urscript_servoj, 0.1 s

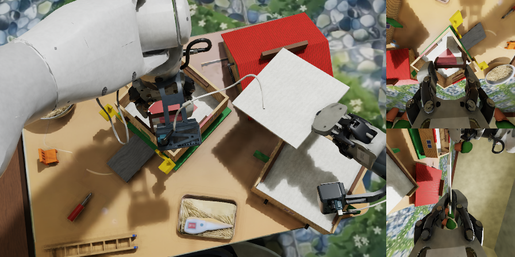R joints -54 11 5 -130 -120 21 3, 345 -229 196, 73 61 -30, 23 20 95, 5. L joints -9 -91 41 -64 112 -41 55, 412 21 133, -22 0 -98, -4 100 0, 67. Camera 164 8 949, 25 -4 -97, -14 -99 0
servoj([-0.9486, 0.1986, 0.0866, -2.2740, -2.0933, 0.3730, 0.0558]) # right
rq_move(245) # right
servoj([-0.1616, -1.5905, 0.7124, -1.1211, 1.9539, -0.7124, 0.9627]) # left
rq_move(120) # left

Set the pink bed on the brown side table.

rq_move(255) # right
servoj([-0.1778, -1.4404, 0.6119, -1.3282, 1.7749, -0.9111, 0.7190]) # left
rq_move(159) # left
